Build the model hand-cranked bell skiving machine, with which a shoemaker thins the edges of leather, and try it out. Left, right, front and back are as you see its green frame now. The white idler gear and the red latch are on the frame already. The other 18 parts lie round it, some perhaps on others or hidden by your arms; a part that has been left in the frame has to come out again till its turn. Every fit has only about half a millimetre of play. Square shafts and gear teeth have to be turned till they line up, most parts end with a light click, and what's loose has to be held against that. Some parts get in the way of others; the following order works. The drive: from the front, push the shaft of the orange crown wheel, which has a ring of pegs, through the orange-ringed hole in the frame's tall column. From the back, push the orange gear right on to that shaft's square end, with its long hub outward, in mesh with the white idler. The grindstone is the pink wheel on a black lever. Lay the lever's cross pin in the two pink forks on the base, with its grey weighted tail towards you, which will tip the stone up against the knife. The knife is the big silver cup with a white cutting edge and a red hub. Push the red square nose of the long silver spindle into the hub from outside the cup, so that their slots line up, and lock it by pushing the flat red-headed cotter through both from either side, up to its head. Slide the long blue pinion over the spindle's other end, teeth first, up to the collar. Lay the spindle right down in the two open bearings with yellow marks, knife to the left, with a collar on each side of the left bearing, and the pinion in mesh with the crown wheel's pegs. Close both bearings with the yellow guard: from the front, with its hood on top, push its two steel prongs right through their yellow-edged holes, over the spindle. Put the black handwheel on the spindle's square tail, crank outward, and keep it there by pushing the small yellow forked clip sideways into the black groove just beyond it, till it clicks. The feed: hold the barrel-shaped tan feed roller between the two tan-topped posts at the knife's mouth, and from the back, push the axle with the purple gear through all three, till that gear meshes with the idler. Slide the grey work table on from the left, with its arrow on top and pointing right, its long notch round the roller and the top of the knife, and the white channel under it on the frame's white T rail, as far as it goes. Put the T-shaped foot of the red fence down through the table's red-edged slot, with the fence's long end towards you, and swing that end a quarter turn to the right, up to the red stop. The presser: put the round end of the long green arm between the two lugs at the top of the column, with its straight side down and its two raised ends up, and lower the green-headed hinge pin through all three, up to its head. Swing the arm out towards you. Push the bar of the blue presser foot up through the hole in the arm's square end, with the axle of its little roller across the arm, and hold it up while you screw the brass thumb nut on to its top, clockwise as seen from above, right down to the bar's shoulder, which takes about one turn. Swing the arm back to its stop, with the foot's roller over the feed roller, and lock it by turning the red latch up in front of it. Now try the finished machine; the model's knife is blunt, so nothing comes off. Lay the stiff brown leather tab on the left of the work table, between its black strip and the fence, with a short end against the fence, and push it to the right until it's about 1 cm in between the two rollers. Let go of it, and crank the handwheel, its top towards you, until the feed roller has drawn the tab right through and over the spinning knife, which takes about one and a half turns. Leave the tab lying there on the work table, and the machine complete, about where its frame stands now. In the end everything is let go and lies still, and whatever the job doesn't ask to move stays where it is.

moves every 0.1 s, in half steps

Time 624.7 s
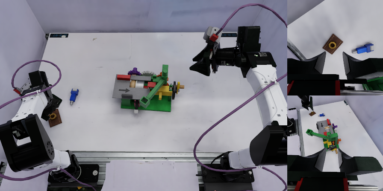C561 R540664376413534534537500593038 L389724356458588523546499589057

L485490489502494505500
L485490489502494505500
L485490489500494504500
L486490488500494504500
